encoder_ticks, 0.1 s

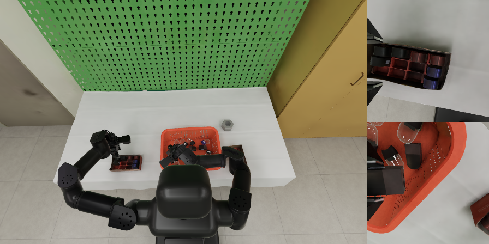R joints -62 -19 93 -112 33 52 62, 429 96 175, 41 29 -86, 62 60 50, 40. L joints -115 77 -134 -100 15 29 -71, 402 465 197, -7 -5 -100, -98 -19 8, 54. Camera -89 -21 1403, 53 3 -85, 1 -100 -2
1341,1836,3107,774,2423,2638,2754,40,736,2927,528,906,2215,2383,1240,54

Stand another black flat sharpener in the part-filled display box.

1299,1843,3156,786,2461,2567,2738,0,758,2892,571,893,2250,2454,1227,55
